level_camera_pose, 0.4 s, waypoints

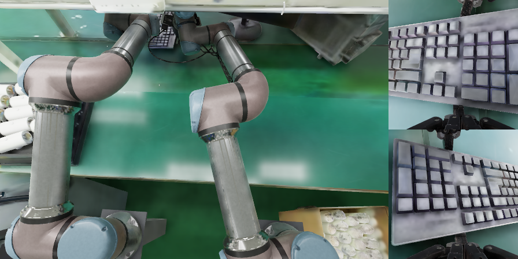R -105 745 865, -18 85 50, 23 -45 86, 1. L -267 750 885, 23 92 32, -4 33 -94, 0. Camera 768, -3 91 40, 100 3 0
R474686466482585550523455586001 L433688471523592532496533406000

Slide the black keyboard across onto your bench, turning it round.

R473686465481585549523455586000 L435687469524592532495534406000
